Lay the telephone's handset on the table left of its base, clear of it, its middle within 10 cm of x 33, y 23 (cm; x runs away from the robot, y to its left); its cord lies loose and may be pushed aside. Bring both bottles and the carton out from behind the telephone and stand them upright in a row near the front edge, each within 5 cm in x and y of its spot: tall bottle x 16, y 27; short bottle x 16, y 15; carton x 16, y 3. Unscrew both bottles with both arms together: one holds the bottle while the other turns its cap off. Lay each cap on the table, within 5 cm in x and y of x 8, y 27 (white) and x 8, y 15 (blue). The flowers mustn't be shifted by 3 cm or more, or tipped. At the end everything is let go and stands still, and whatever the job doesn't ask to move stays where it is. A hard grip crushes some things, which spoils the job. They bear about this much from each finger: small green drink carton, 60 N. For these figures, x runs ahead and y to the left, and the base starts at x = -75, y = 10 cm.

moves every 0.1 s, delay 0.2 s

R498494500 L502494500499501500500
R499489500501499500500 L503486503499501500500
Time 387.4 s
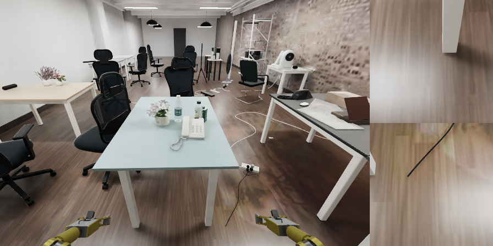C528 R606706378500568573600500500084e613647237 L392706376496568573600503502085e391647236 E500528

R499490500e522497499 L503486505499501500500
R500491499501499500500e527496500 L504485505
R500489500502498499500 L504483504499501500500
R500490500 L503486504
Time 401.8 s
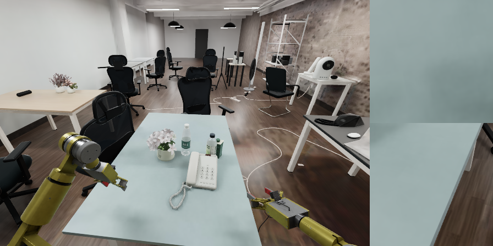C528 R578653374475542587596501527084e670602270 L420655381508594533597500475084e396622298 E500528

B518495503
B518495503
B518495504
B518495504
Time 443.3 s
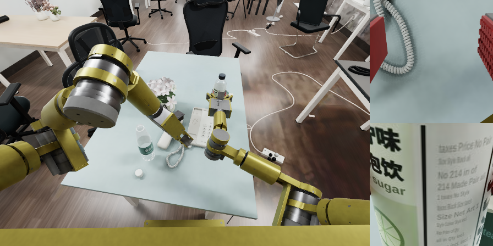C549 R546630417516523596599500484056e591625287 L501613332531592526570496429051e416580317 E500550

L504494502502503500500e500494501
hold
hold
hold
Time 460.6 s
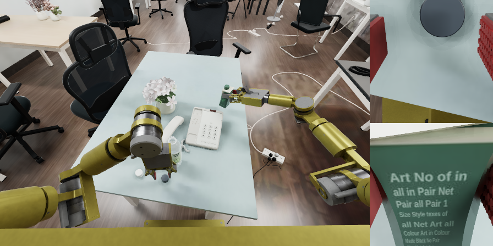C549 R556638424430536562567500575043e632612294 L479659316499600500599501512051e423614296 E500550

R501497499e503499500
R501488493501499499500e510498496
R500479484502498499500e519497491
R496473475503497499500e527496487
R489473464502496499500e531494485
R482476454500494499500e531492484
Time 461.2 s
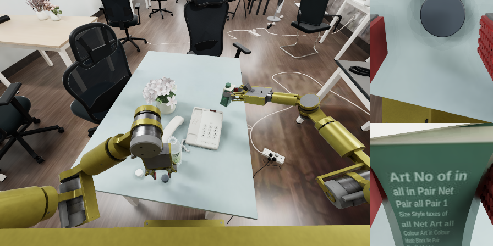C549 R556631419429535561565498576042e637611292 L479659316499600500599501512051e423614296 E500550

R478480448499493499500e529491484
R478484449499493500500e526491485
R482491456499494501500e520492488
R489496472498497500500e512495492
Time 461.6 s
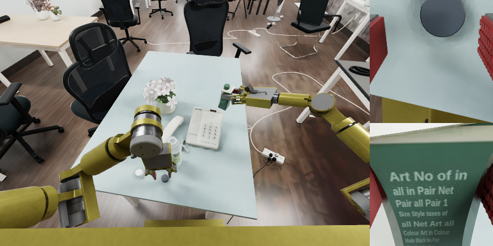C549 R548620398424535555558498581042e649608286 L479659316499600500599501512051e423614296 E500550

R496499490e504498498
hold
hold
hold
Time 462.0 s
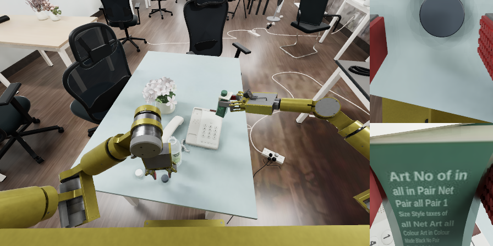C549 R544620388422537550555501584042e654607283 L479659316499600500599501512051e423614296 E500550

hold
R492511488501497499500e501503495
R471537455502492497500e507507485
R450559415501487497500e513508475
R444561387499485499500e515508470
R453546387497487502500e513506472
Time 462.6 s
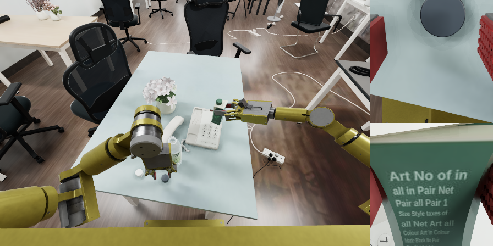C549 R535629375419537545548497588042e656608279 L479659316499600500599501512051e423614296 E500550

R471524421497491503500e508503482
R490509469498496501500e503501493
R499502495
hold
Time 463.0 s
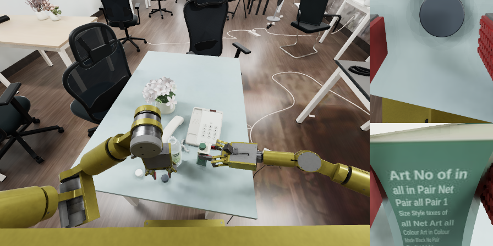C549 R519645336412536530533500595042e661611269 L479659316499600500599501512051e423614296 E500550

hold
hold
R500504500
R500508500
R500509500
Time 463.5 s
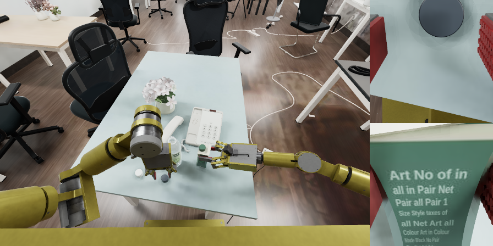C549 R519646336412536530532500595042e661611269 L479659316499600500599501512051e423614296 E500550

R500510500499501500500
R499505500499501500540
R499501500500500500540
R500500500500500500533
